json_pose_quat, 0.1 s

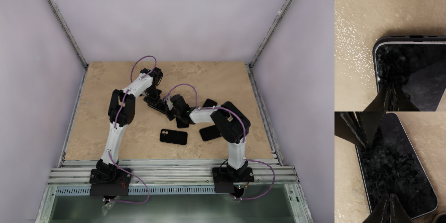R 371 20 32, 54 48 -69, 66 -76 -1, 0. L 408 95 29, -8 -9 -99, 87 -50 -2, 0. Camera -172 34 970, 49 -1 -87, -1 -100 1
{"right": {"position": [0.371, 0.020, 0.032], "rotation": [0.139, -0.862, -0.321, -0.366], "gripper": 0.000}, "left": {"position": [0.408, 0.095, 0.029], "rotation": [0.019, 0.864, 0.500, -0.058], "gripper": 0.000}}

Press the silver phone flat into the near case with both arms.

{"right": {"position": [0.367, 0.015, 0.017], "rotation": [0.139, -0.864, -0.321, -0.361]}, "left": {"position": [0.409, 0.089, 0.013], "rotation": [0.029, 0.864, 0.499, -0.063]}}
